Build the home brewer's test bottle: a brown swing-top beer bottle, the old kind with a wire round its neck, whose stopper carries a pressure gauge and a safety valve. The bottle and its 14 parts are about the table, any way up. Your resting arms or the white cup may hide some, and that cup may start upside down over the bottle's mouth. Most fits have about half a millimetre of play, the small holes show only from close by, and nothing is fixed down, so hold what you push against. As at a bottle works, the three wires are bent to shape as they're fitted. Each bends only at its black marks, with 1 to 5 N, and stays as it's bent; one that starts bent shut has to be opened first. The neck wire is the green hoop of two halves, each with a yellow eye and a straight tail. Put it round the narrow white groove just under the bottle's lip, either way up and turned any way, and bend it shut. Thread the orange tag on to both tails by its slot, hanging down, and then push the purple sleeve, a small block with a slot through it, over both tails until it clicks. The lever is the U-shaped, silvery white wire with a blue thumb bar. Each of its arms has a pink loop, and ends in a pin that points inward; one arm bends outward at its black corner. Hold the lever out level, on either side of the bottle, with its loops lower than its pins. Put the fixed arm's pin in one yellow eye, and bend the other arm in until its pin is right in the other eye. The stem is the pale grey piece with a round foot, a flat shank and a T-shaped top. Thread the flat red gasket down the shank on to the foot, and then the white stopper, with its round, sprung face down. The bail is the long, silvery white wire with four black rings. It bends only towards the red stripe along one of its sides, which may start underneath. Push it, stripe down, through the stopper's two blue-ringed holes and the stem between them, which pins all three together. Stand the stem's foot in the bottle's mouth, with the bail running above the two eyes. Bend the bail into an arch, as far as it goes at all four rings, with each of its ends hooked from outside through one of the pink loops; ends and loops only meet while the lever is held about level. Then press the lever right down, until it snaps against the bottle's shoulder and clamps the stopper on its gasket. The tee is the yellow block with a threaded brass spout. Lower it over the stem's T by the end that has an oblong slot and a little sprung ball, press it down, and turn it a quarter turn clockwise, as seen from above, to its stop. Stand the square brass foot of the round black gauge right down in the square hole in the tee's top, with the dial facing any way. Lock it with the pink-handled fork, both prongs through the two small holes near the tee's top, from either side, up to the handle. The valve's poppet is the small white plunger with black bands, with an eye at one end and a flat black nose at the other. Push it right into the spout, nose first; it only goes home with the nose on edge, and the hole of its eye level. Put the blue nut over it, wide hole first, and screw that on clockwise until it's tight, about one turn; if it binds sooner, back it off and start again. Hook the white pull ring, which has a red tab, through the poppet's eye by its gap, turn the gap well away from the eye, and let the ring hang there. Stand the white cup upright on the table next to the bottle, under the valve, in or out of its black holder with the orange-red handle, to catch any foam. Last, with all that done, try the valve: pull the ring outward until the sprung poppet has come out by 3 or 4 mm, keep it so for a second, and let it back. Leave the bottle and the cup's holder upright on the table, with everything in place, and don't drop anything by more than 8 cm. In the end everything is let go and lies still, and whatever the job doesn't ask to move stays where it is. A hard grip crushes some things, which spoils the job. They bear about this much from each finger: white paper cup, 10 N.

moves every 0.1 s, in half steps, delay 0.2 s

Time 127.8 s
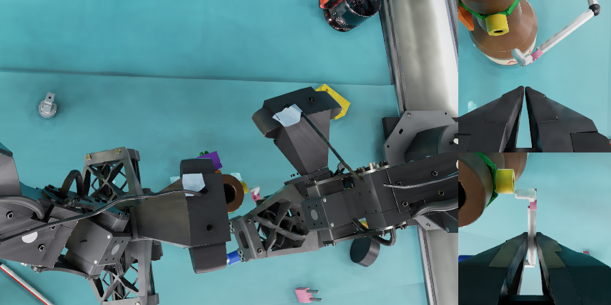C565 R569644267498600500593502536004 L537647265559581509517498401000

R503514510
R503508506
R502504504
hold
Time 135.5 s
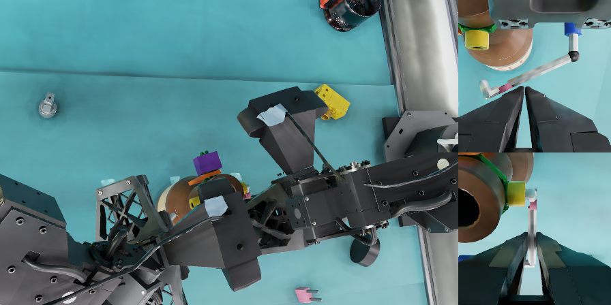C565 R566646268500600501593500536004 L543648261554582520536499407000

L510492517
L510492515
L510494517
L508494515
L507494513
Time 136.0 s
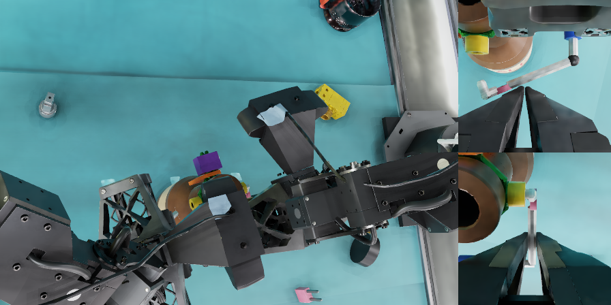C565 R566646268500600501593500536004 L543648262554582520536499407000

L505494509
L503496506
L502498502
hold
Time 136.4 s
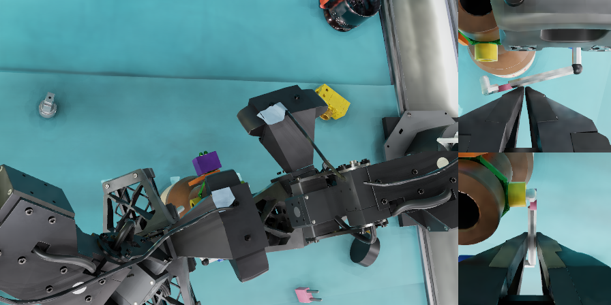C565 R566646268500600501593500536004 L544648263554582521537499407000

hold
R502500500500498500497
R502500500502496500497
R502500500502494498497 L502500498500498498500
R504500498502492498497
R504500498500494498497 L502502496500498498500
L501502494500496498500
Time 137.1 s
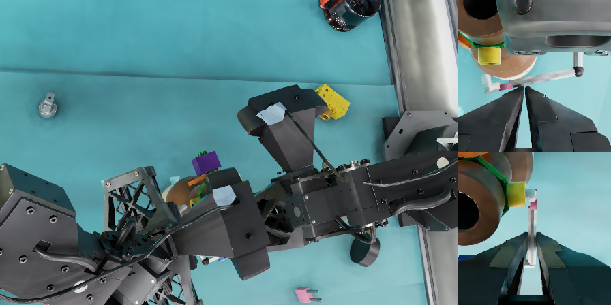C565 R566646268500600501593500537004 L545647264554581521538499407000

L501502492
L501504492502498498500
L499504492
L499502492
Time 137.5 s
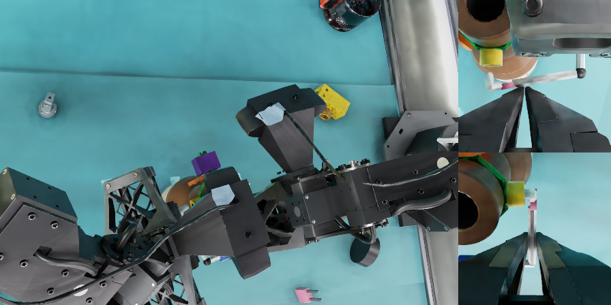C565 R567646268500600501592499538004 L545647264555580523540499408000

L499504492
L499502494
L499502494
L499502494
